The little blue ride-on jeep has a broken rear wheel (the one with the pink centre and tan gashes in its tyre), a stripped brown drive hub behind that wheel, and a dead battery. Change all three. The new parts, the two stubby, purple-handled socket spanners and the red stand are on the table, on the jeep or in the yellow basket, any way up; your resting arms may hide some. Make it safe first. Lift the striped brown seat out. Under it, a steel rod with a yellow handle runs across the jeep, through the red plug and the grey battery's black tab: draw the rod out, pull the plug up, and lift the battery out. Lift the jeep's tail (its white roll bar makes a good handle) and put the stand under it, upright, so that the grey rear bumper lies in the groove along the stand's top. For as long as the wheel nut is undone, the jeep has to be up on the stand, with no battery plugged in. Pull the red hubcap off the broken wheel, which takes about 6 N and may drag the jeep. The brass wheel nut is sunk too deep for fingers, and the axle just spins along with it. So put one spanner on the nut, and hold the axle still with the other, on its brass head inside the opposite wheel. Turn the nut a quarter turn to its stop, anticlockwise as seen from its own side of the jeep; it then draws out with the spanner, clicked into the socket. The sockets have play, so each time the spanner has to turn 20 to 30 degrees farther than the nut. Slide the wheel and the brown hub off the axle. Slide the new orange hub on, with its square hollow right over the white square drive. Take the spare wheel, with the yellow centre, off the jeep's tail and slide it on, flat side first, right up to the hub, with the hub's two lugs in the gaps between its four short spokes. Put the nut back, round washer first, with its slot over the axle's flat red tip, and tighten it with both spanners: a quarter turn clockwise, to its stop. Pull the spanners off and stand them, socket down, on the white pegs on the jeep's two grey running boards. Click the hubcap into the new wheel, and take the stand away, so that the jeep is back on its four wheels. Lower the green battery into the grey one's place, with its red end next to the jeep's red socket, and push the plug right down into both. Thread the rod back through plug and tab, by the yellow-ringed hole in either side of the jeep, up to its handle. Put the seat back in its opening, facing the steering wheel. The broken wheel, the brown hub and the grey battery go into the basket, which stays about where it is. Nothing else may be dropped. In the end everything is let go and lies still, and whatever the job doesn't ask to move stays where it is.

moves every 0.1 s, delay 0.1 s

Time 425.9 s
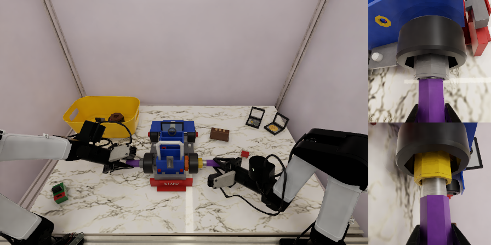C540 R530645366430525567499406534030 L449646363570568523504529404028

R496499498
R496499498
R496499499
R496500499
R496500499
R496499499
R496499499
R496500499
R496499499
R496499499
R496499499
R496499499
R496500499
R496500499
R497499499494500500490
R498500499489499500490
R499500499484499500490
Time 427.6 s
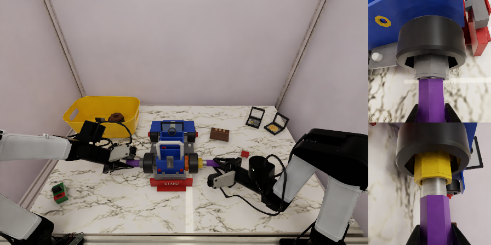C540 R530645366431527567499407537030 L449646363570568523504529404028

R500500499482499500490
R501501499480499501490
R502501499479499501490
R502501498478498501490
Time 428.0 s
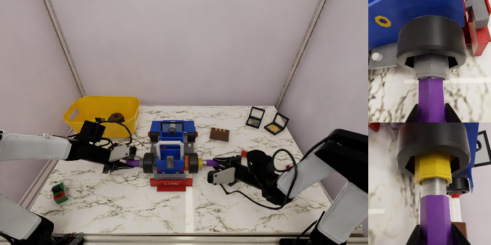C540 R530645366431538562498414551030 L449646363570568523504529404028

R503501497477499501490
R504501497476499501490
R505501497476500501490
R507501496476500501490
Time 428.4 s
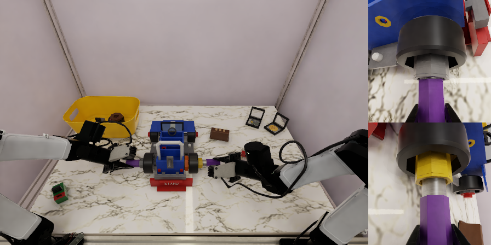C540 R531645366430549552497426567030 L449646363570568523504529404028

R508501496477500501490
R508501496479501501490
R508500495481500501490
R507502493483500500490
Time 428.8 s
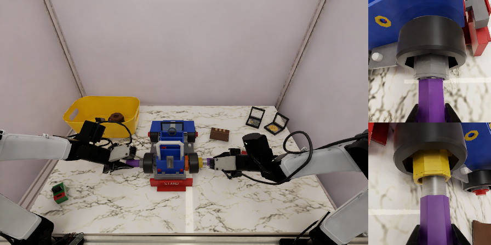C540 R531645367430557543498439579030 L449646363570568523504529404028

R508502492485500500490
R508502493488500500490
R507502493490500500490
R506501494493500500490
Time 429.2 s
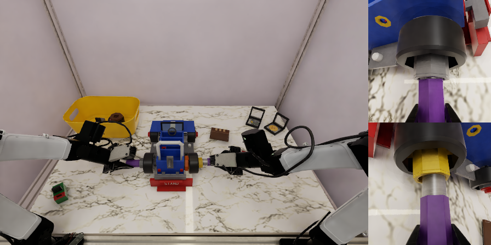C540 R532645366430561538498446584030 L449646363570568523504529404028

R505500494494500500490
R505500494495500500490
R505500494496499500490
R505500495496499500490
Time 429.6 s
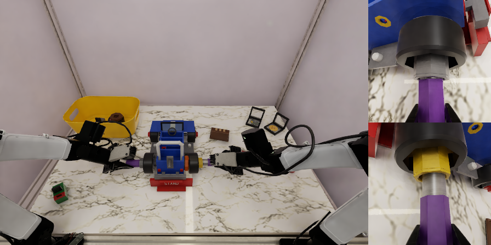C540 R532646366431562536499448586030 L449646363570568523504529404028

R505499495497499501490
R505499495497499500490
R505500495497499500490
R505500495497499500490
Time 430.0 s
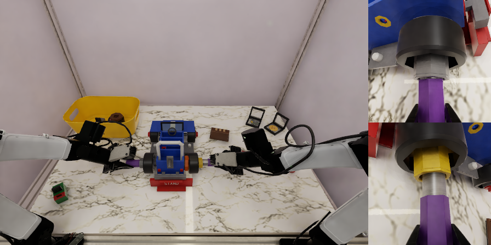C540 R532646366431562536499449586030 L449646363570568523504529404028

R504499495
R505500495
R505499495
R505500495
R505499495
R505499495
R505499495
R505499495
R504499495
R504499496
R502499497
R502500497
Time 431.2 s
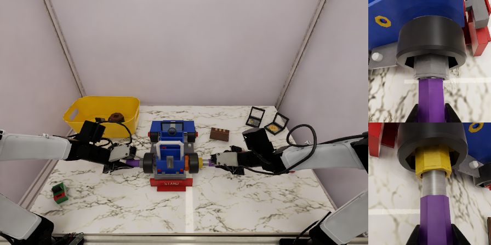C540 R533645365430563535499450587030 L449646363570568523504529404028

R501500498
R501500498
R501500498
R501500498
R501499498
R501499498
R501500498
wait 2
R499500499
R497500499
R495499499501500501490
R493499500
R493499501
R491499501
R490499502502500501490
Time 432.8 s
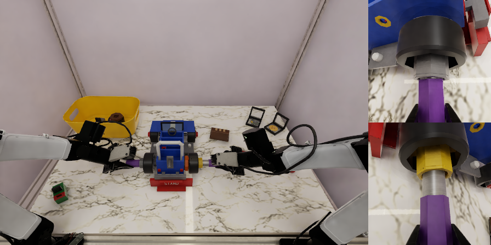C540 R532645365430563534499451587030 L449646363570568523504529404028

R489499503
R491500504503501501490
R491501504
R493501504
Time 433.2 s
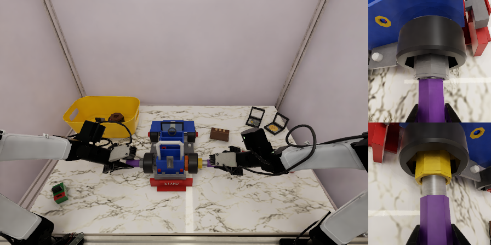C540 R531645365430562534498451587030 L449646363570568523504529404028

R493502504
R493501504
R493501504
R494501504
R494501503
R494501503
R494501503
R494501503
R494501504
R494500503
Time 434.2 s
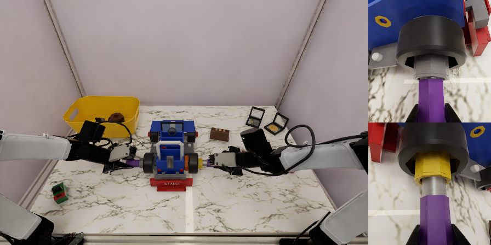C540 R531645365430563535499450587030 L449646363570568523504529404028

R494499502
R494498501
R494498501
R494498501
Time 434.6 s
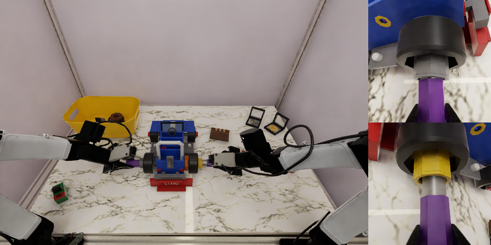C540 R531646365431563536499450587029 L449646363570568523504529404028

R494498501
R494497501
R494497500
R494497500
R494497500
R496498500493498502490
R498498500485498501490
R499498499477498501490
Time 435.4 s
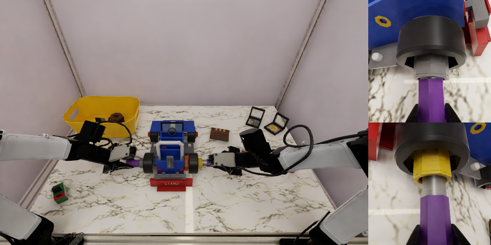C540 R531646366431564534499453588029 L449646363570568523504529404028

R501498498472498502490
R503499497470499502490
R504498497470500502490
R506498496471500502490
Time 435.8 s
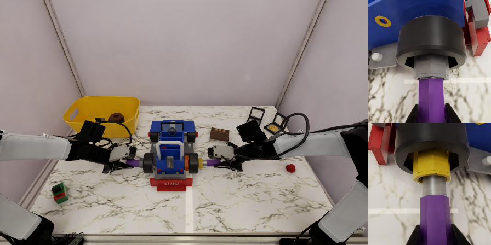C540 R531647366431571515498477597029 L449646363570568523504529404028

R507498494471500502490
R507498493474500502490
R507497492475501502490
R508497492479501501490
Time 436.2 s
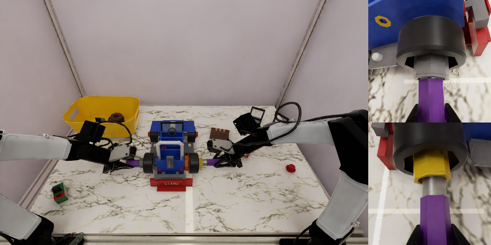C540 R531647366431572499497498600029 L449646363570568523504529404028

R508497492481501501490
R509497492485501501490
R509498492487501501490
R509498493490501501490
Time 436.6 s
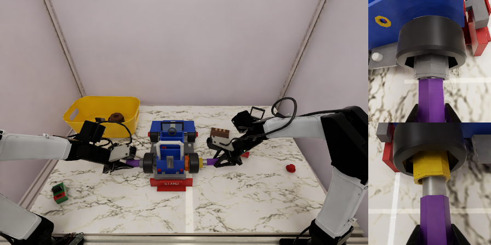C540 R531646366431572492497508600029 L449646363570568523504529404028

R509498492491501501490
R509499492491501501490
R509499493492501501490
R509499492492501501490
R509499493492501501490
R509499493492501500490
R509499493492501500490
R509499492492501500490
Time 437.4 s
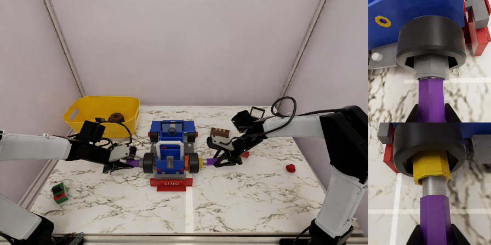C540 R531646366431572491497509600029 L449646363570568523504529404028

R509499493492501501490
R509499493492501501490
R509499493492501501490
R509499493492501500490
R509499493492501500490
R508500493493501500490
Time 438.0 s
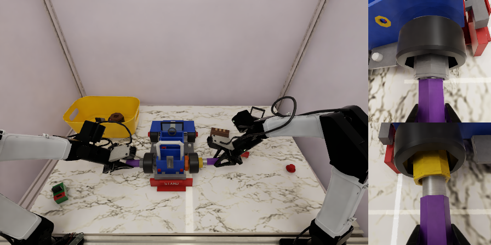C540 R531646366430571491497511599029 L449646363570568523504529404028

R508501492494501499490
R508501493494501499490
R508501492494501499490
R508501493494501499490
R508501493494501499490
R508501493494501499490
R508501493494501499490
R508501493494501499490
R507501493494501499490
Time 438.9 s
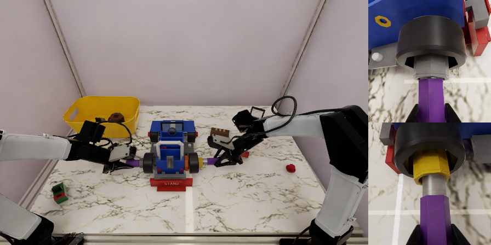C540 R532646366430571490498512599029 L449646363570568523504529404028

R505500493496500500490
R502500494497499500490
R501500494
R500500494
